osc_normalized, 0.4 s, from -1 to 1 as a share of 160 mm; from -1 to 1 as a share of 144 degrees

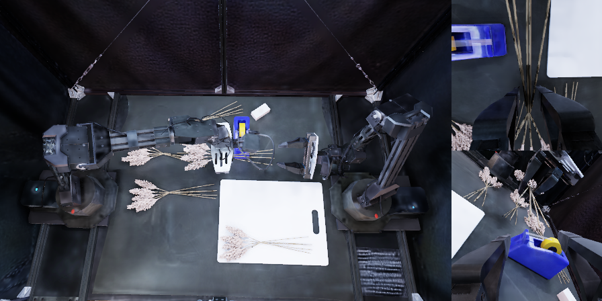R 131 -189 117, -1 100 5, 74 -3 68, 54. L 120 -12 120, 1 -22 -97, -100 -2 -1, 16. Camera -168 -18 971, 34 1 -94, 2 -100 0

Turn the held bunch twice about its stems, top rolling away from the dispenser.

[-0.007, -0.001, -0.001, -0.007, 0.440, 0.023, -0.99, -0.003, 0.003, -0.005, 0.000, 0.000, 0.000, 1.00]
